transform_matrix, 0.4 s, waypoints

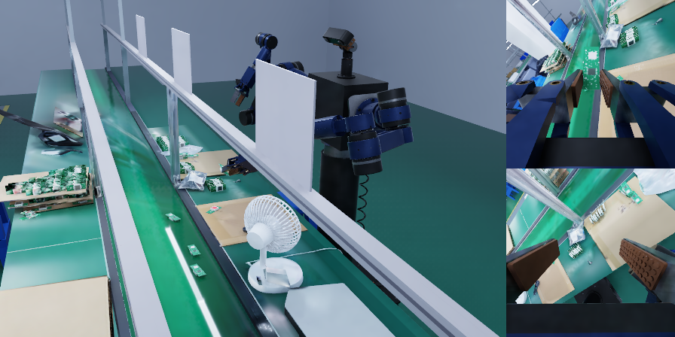R 235 -504 331, 56 2 -83, -54 -75 -38, 75. L 430 13 204, 45 -75 -48, -83 -14 -55, 24. Camera 941 1675 846, -32 -88 -34, -94 34 0
right matrix: 0.632 -0.539 0.556 0.235 -0.659 -0.752 0.020 -0.504 0.408 -0.379 -0.831 0.331; gripper: 0.075
left matrix: -0.344 -0.826 0.447 0.430 -0.643 -0.140 -0.753 0.013 0.685 -0.546 -0.482 0.204; gripper: 0.024

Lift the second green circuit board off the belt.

right matrix: 0.632 -0.539 0.556 0.235 -0.659 -0.752 0.020 -0.503 0.407 -0.379 -0.831 0.331
left matrix: -0.512 -0.761 0.400 0.386 -0.587 -0.030 -0.809 0.009 0.627 -0.648 -0.431 0.232; gripper: 0.000
